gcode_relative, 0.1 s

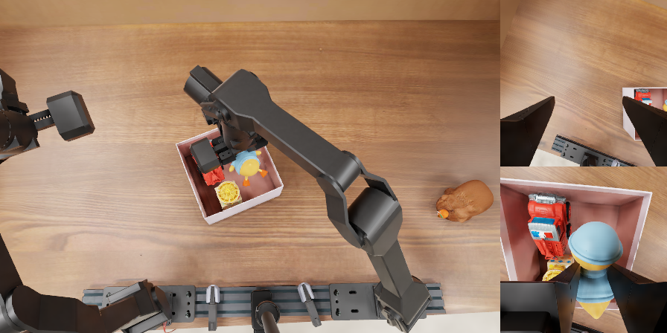R 318 65 123, 1 2 -100, 43 -90 -1, 26. L 282 370 311, 34 14 -93, 35 -94 -1, 85. Camera 71 51 787, 31 -1 -95, -3 -100 0

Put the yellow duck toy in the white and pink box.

T1 G91 G1 X0.1 Y0.1 Z-5.6 A0.0 B0.0 C0.0 S15.1
T2 G91 G1 X0.0 Y0.0 Z0.0 A0.0 B0.0 C0.0 S85.2
